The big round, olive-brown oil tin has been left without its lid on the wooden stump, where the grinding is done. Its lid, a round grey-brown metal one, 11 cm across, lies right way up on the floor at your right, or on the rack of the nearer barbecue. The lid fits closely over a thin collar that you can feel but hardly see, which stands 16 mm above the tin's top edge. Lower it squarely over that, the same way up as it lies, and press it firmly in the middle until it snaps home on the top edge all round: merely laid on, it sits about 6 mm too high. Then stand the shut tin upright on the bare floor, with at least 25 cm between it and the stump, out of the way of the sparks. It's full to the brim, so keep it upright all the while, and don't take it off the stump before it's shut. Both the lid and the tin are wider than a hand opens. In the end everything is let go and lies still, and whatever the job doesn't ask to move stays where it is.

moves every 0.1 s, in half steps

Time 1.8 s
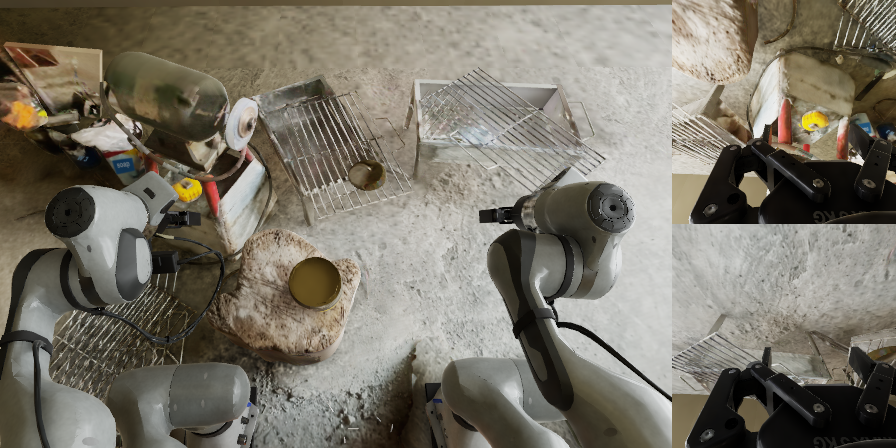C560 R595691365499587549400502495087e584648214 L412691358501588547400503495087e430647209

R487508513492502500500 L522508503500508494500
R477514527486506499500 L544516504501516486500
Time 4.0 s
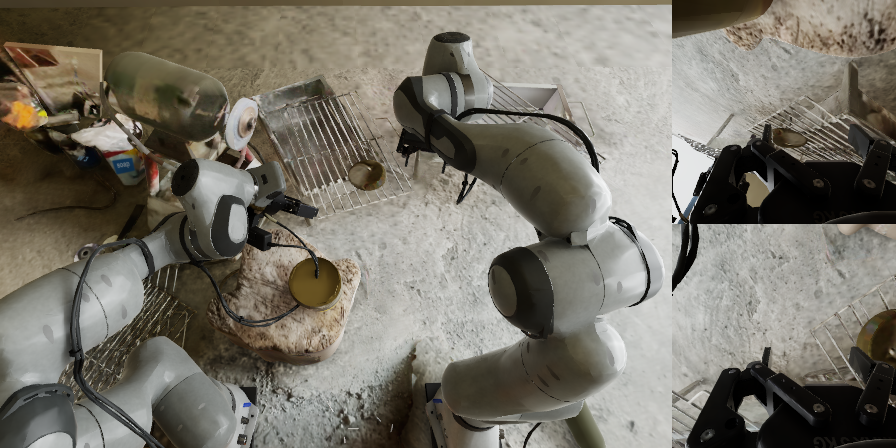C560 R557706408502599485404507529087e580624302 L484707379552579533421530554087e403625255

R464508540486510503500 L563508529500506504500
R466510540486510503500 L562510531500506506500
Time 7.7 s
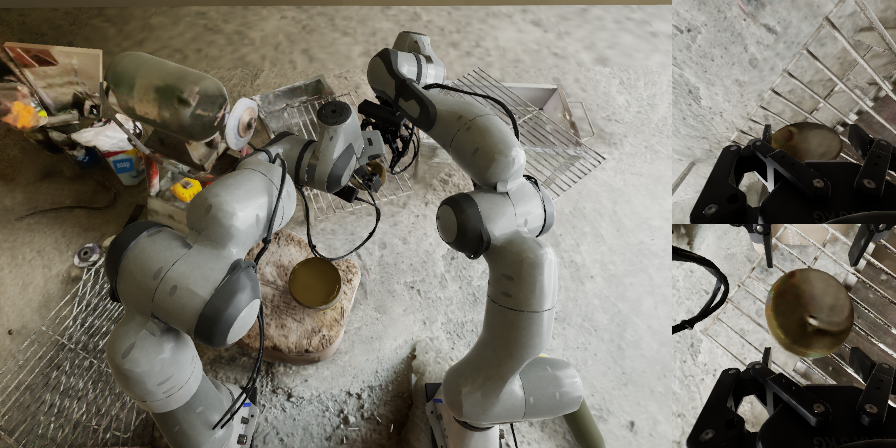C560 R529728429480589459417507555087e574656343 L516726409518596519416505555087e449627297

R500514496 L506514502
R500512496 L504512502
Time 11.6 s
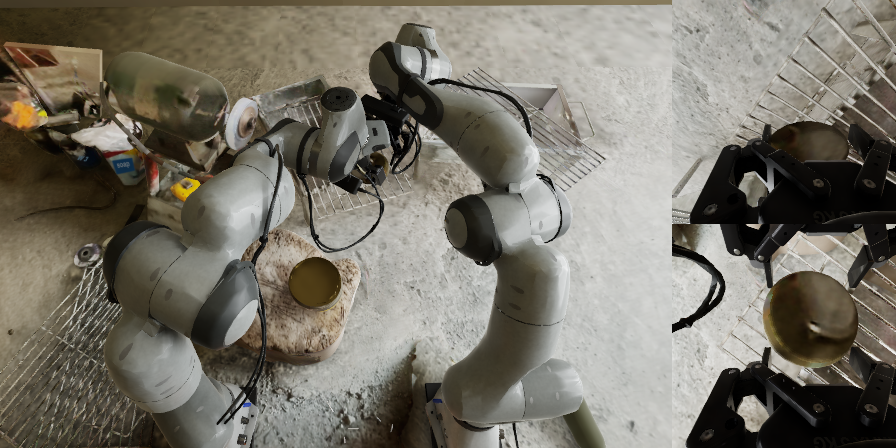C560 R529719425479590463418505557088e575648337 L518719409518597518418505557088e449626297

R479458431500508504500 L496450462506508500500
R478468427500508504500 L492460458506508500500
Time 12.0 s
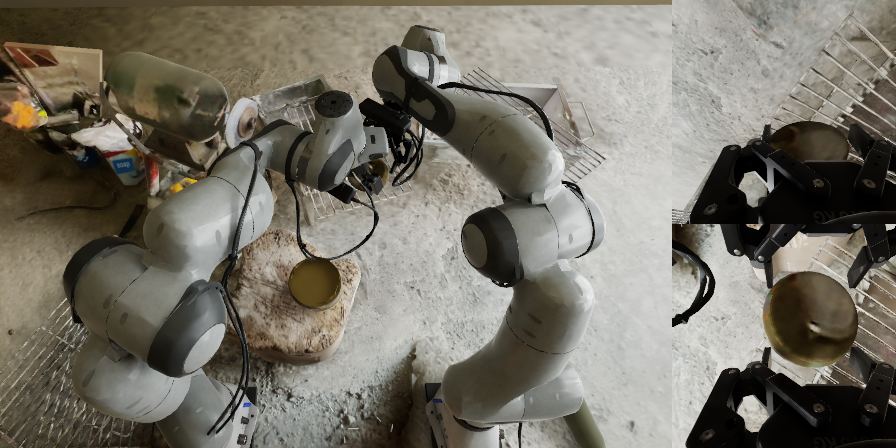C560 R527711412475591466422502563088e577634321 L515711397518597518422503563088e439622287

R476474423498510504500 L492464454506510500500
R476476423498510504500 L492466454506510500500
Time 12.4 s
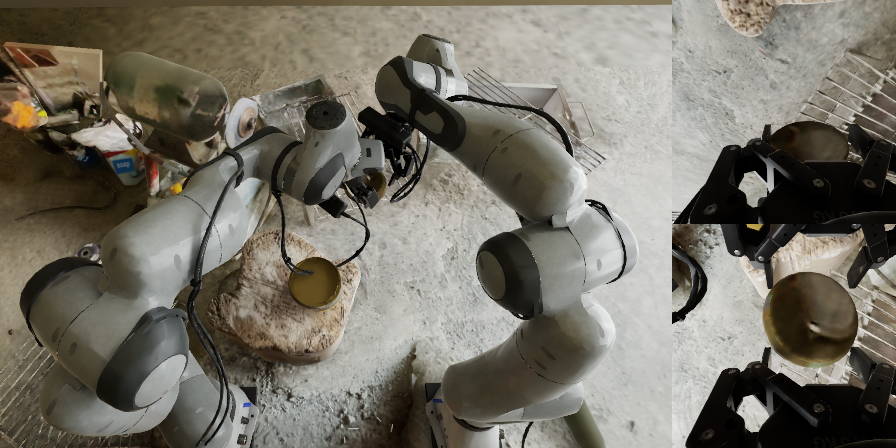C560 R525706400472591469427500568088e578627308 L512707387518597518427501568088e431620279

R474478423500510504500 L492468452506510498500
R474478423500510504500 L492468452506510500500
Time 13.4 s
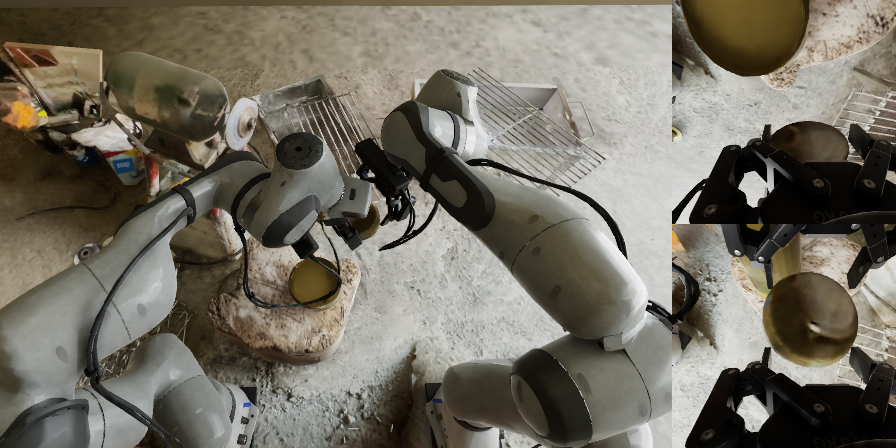C560 R519694366462590479444495582088e579620266 L503694355518597517444496582088e408623257

R472480424500512506500 L497470450504512500500
R472484424500512506500 L495474450506512498500
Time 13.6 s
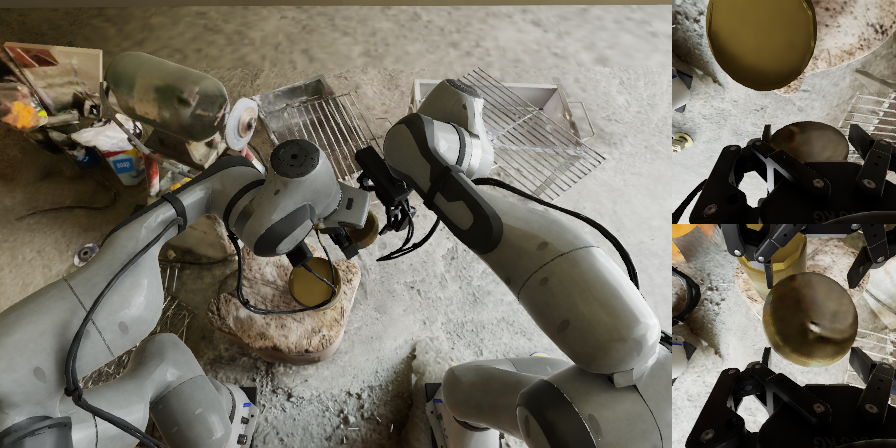C560 R518693361461590481446495584088e580621260 L502693351518597517446495584088e405625255

R470486426500512506500 L495476450504512498500
R476492453500506504500 L501482474504506498500
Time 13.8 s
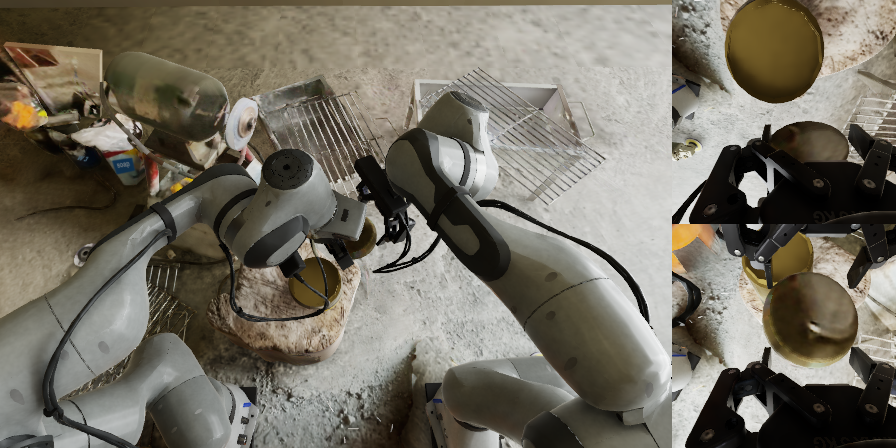C560 R517691353459590484451493587088e581624251 L500691344518597517451494587088e400627251

R478494457500504504500 L503484476504506498500
R476494457498506504500 L503486476504506498500
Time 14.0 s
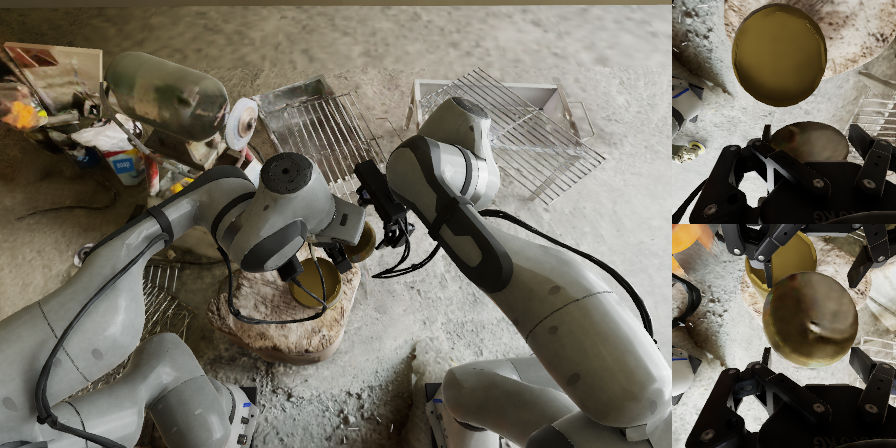C560 R516691352458590484452493587088e581624248 L500691343518597517452494587088e399628250

R475492447500508504500 L502484468504508498500
R478492461 L505486480
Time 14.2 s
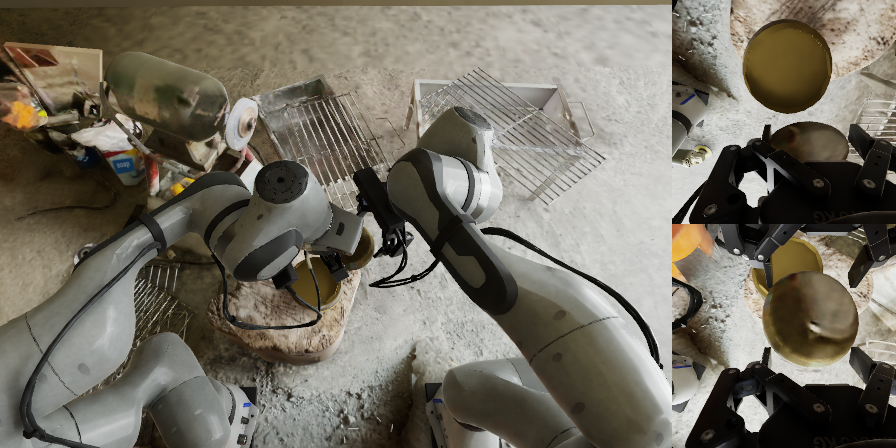C560 R515690346458590487455492589088e582627242 L499690338518597517455492589088e396630248

R479498471498502504500 L508492490502502498500
R479502473498502504500 L507496490502502498500
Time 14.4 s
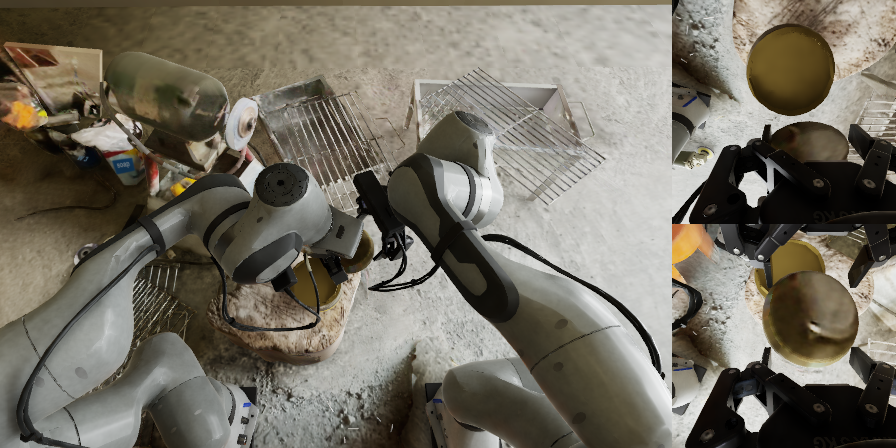C560 R515690345457589487456492590088e582628240 L498690337517597517456492589088e395631247

R480500469 L507494488502504496500
R479498471500502504500 L507494488504504496500
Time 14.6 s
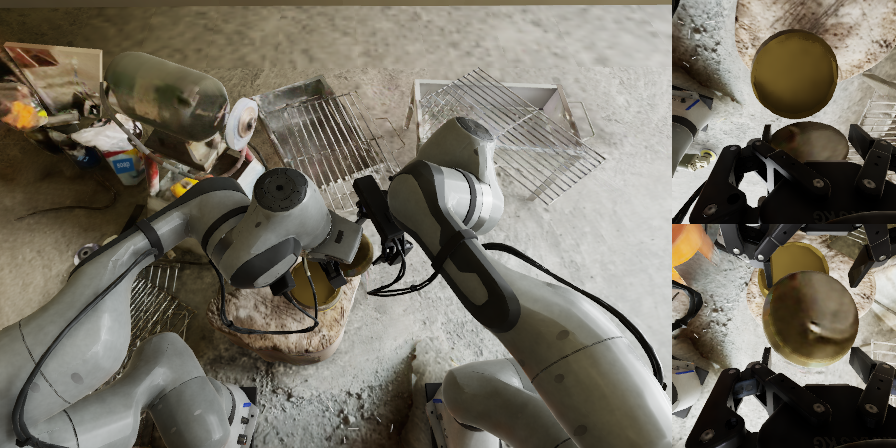C560 R515691343457589488457492590088e582629238 L498690335517597517457492590088e394631246

R479498475500502504500 L506494492
R479500475 L508494492502502496500
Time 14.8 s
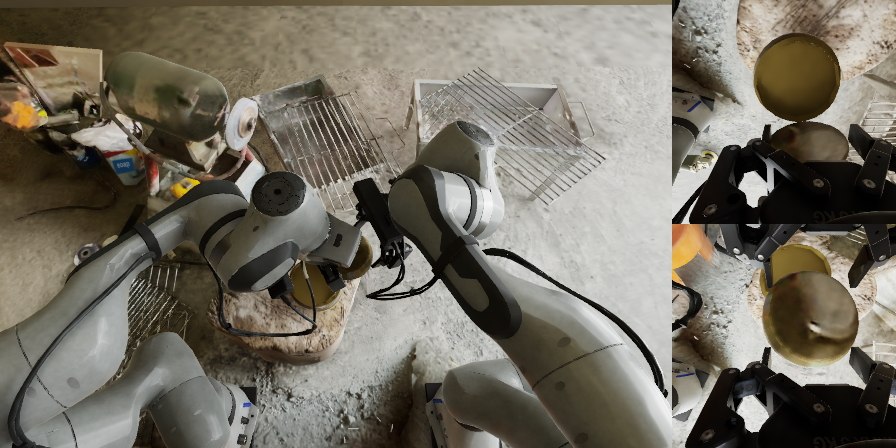C560 R514691342456589488458492590088e583629237 L498690334517597517458492590088e393632246

R479498475500502504500 L508494492502504496500
R479498477 L508494494
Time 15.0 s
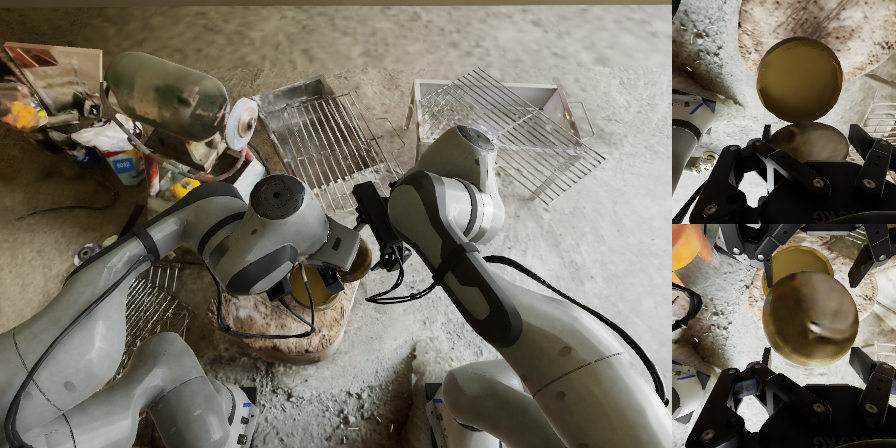C560 R514691340456589489459491591088e583631235 L497691333517597517459492591088e392633245

R481496483 L510492499
R483496487 L512492503
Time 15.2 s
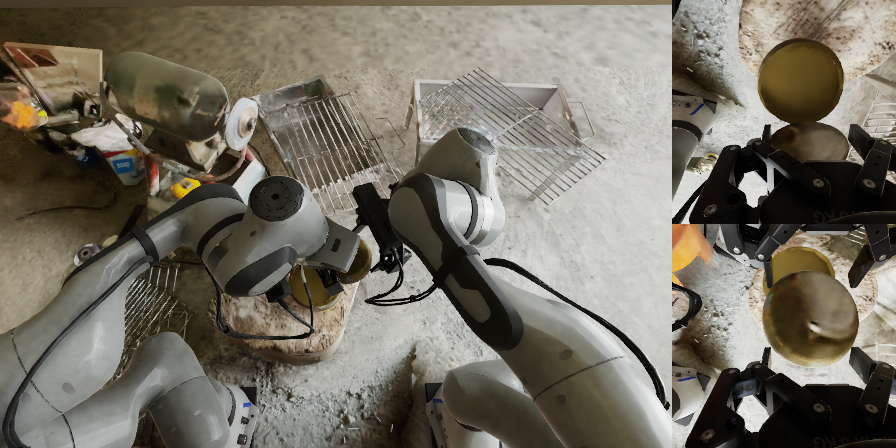C560 R514691340456589489460491591088e583631234 L497691332517597517460492591088e392633245

R483494489 L512492503
R483496489 L512492503
R483496489 L512492503
R483496489 L512492503
R483496489 L512492503
R483496489 L512492503
R469498480 L496494494
R453500472 L481496485
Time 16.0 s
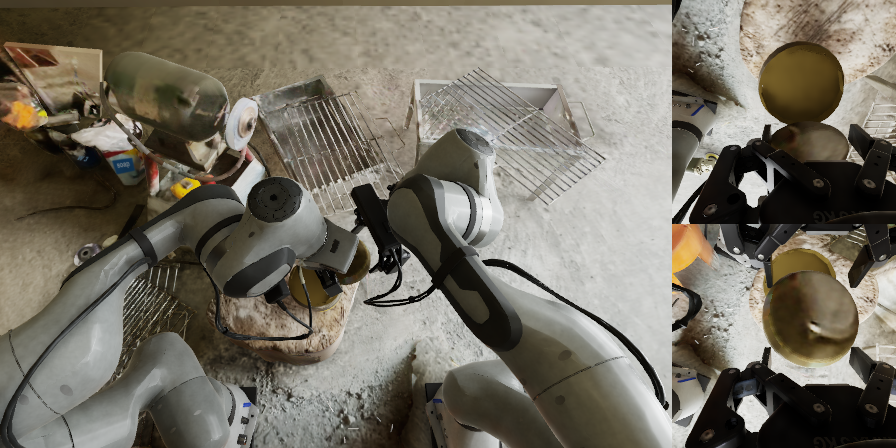C560 R512692339456589489459491591088e583631234 L495691331517597517459492591088e391634244

R442500465500500500500 L469498480504500494500
R442502465 L471500480504502494500
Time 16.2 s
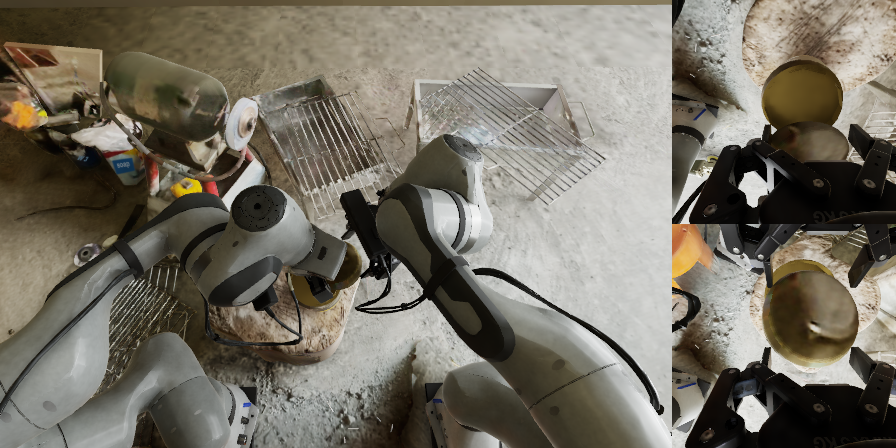C560 R508692336457589489459491591088e583632233 L491692328518597517459492591088e387638240

R442504465 L469502480504502494500
R440504465500500502500 L469502480504500494500
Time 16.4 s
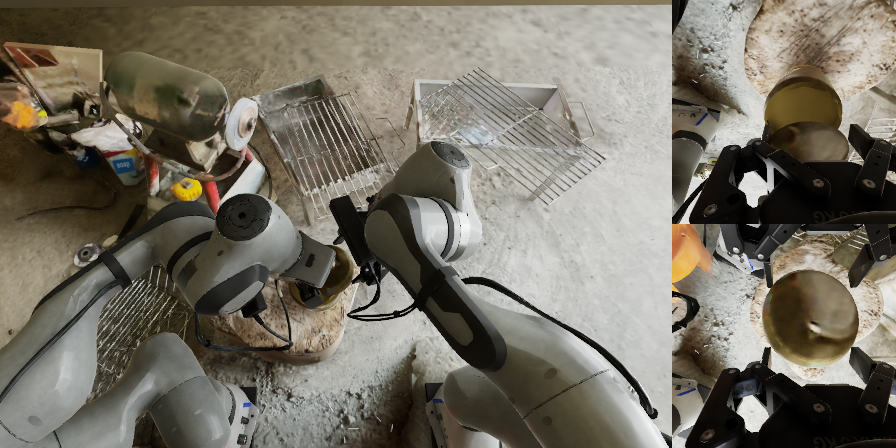C560 R503693334457590489459491591088e583632232 L487693326519597517459492591088e383643237

R457498476 L484496491504500494500
R465506480 L492504496502500494500
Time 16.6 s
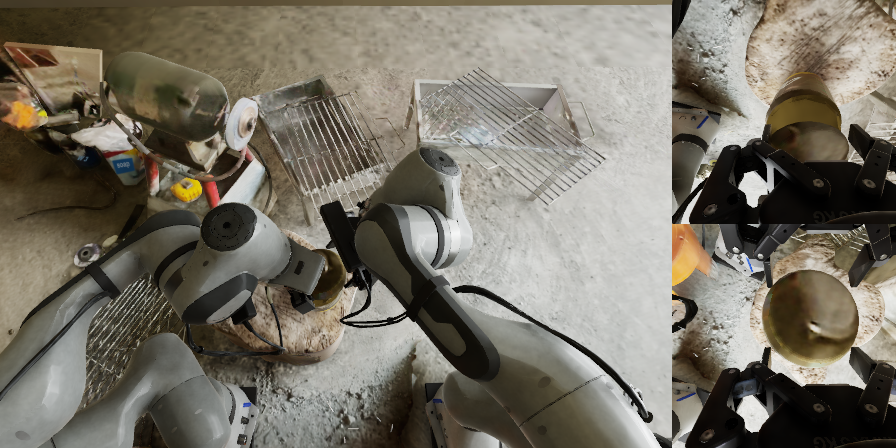C560 R501694332457590490460491591088e583632232 L484693325519596518459491591088e381646234

R467514482 L496512498
R465516482 L494514498
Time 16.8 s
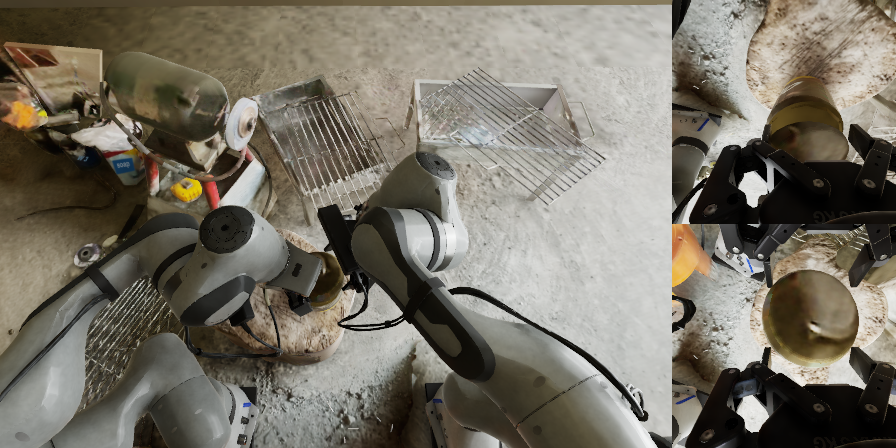C560 R499696331458590490460491591088e583632232 L482696324519597517459492591088e380648234

R473510487 L500508502504500494500
R480508491 L510506507502500494500
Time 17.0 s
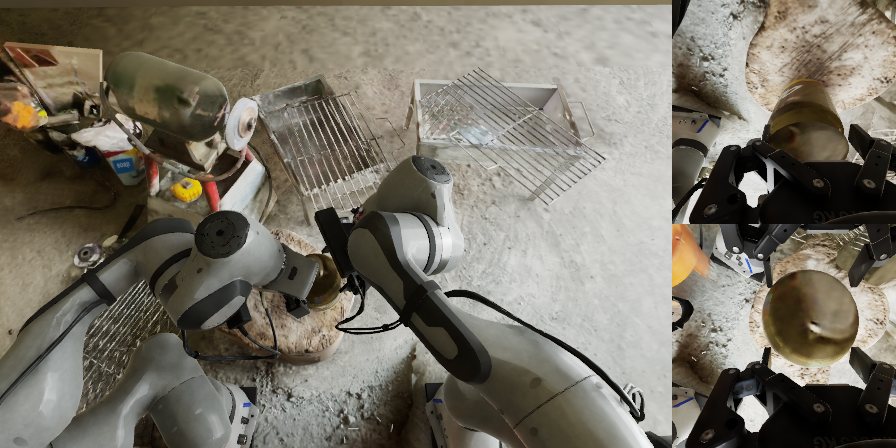C560 R499697331457590490460491591088e583632232 L482697323520596518459492591088e379649233

R482512491 L510510507
R480512491 L510510507
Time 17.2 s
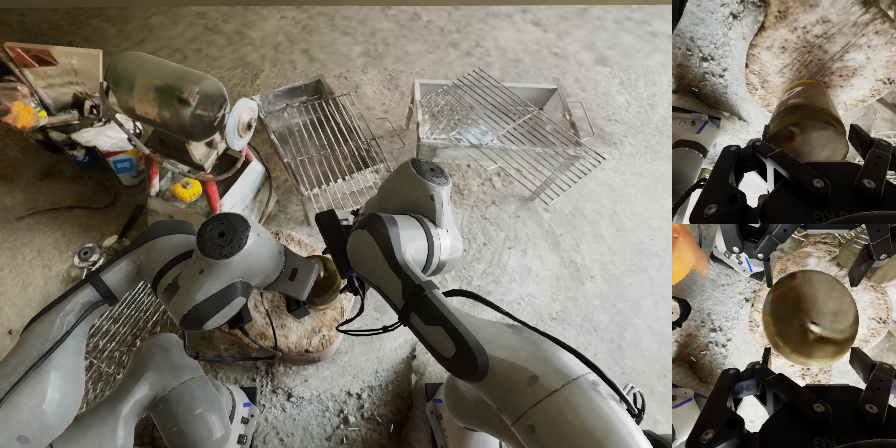C560 R499699331457590490460491591088e583632232 L482699324520596518459492591088e379649233

R480506491 L508504506
R481508489 L508506504
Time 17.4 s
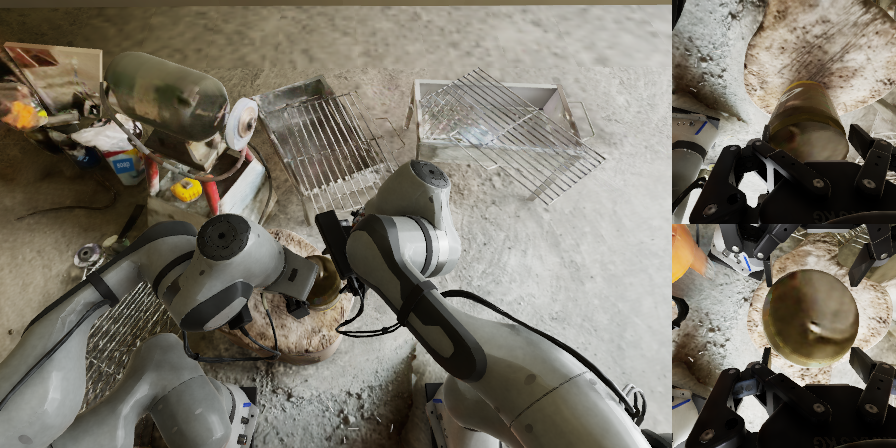C560 R498700332457590490460491591088e582632232 L481700324520596518459492591088e379649232

R481510489 L510508505
R482508491 L510508507
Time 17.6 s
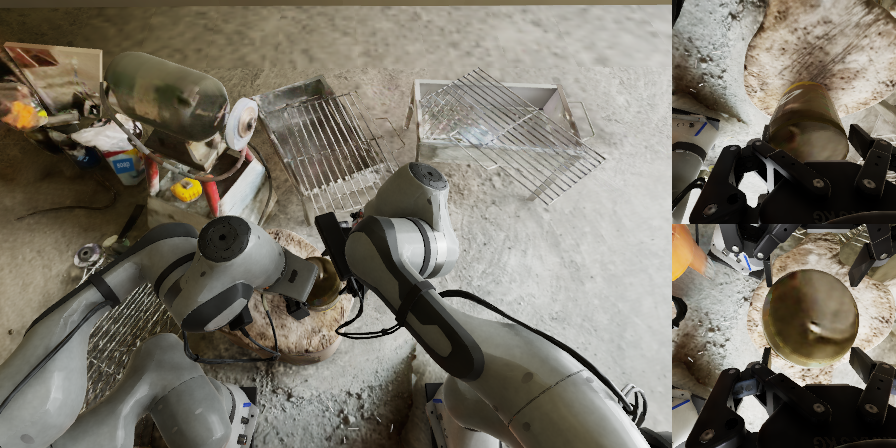C560 R498702332457590490460491591088e582632233 L481701324520596518459492591088e379649232

R482502491 L510500505
R483496489 L510494505
